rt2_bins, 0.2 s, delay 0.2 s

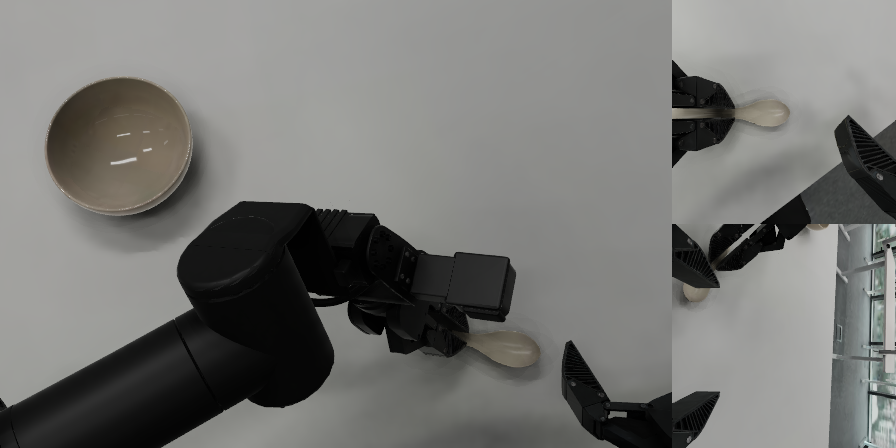R 265 -228 107, 81 10 -57, 13 -99 1, 108. L 288 -83 29, -21 -48 -85, -92 40 1, 12. Camera 164 55 863, 29 -5 -95, -16 -99 0

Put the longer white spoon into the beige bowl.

0 128 128 128 128 128 128 0 143 152 148 138 127 141 255
